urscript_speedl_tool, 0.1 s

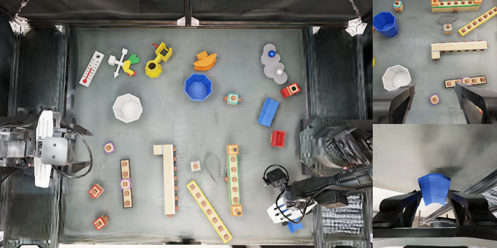R 334 821 -214, 20 86 -47, 91 1 41, 43. L -225 594 1, 57 82 -1, -1 0 -100, 55. Camera 864, 1 100 10, 100 -1 0

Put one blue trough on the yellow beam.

speedl(in_tool([-0.036, -0.128, -0.073, 0.07, -0.07, -0.18]), a=5) # right
rq_move(129) # right
speedl(in_tool([0.000, 0.000, 0.000, 0.00, 0.00, 0.00]), a=5) # left
rq_move(24) # left
